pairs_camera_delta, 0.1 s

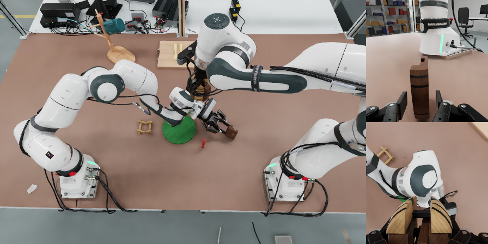R 68 -149 915, -8 37 93, 70 -64 32, 83. L 236 38 1167, 82 56 6, -50 78 -38, 48. Camera 1123, -1 -44 -90

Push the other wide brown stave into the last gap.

R: rotation rx=+0.1 ry=-0.1 rz=+0.0 grip=-39 | L: position x=-1 y=-1 z=+0 rotation rx=-0.2 ry=+0.0 rz=-0.1 grip=-4
